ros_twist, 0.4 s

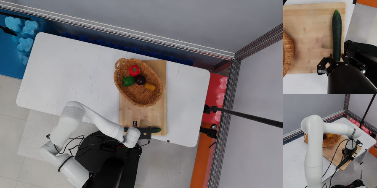R 372 -201 39, 0 0 -100, -81 -59 0, 55. Camera 505 -156 1343, 8 6 -99, 62 -79 0

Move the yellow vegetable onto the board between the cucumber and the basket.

twist: {linear: {x: 0.001, y: -0.001, z: 0.063}, angular: {x: 0.00, y: 0.00, z: 0.00}}
gripper: {position: 0.055}
